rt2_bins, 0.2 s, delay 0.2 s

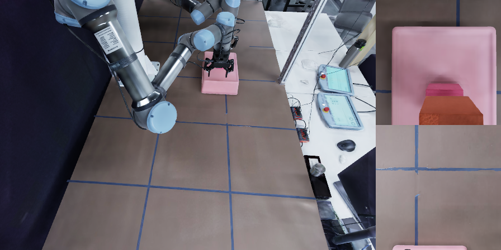R 513 -266 252, 0 0 -100, -100 1 0, 87. L 561 -6 226, 0 0 -100, 100 0 0, 58. Camera 412 -1133 1017, -4 58 -82, 100 7 0

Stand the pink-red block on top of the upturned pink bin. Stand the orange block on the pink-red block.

0 128 128 128 128 128 128 1 128 128 126 128 128 128 205
